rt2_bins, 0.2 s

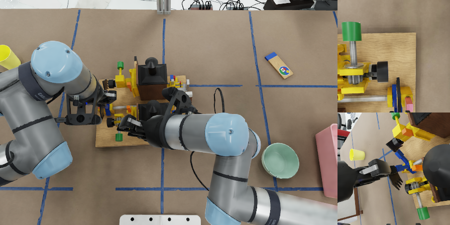R 348 92 226, 21 73 -64, -19 -62 -76, 37. L 460 196 146, 14 3 -99, -4 100 2, 18. Camera 187 -18 796, 35 -1 -94, 0 -100 1

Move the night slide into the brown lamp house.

0 128 128 128 128 128 128 147 128 128 130 128 128 128 203
